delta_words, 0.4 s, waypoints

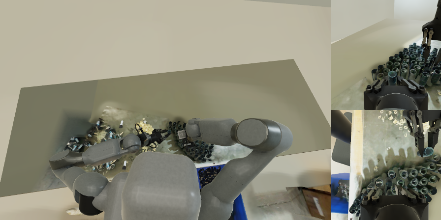R 155 1107 277, 0 100 0, -24 0 97, 29. L 45 1116 354, 74 52 42, 51 -2 -86, 24. Camera 1190, 2 91 42, 100 -2 0

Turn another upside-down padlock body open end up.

R down 1 tipaway 0 open 1 L right 4 down 14 away 5 tipaway 1 cw 1 tipleft 1 close 24
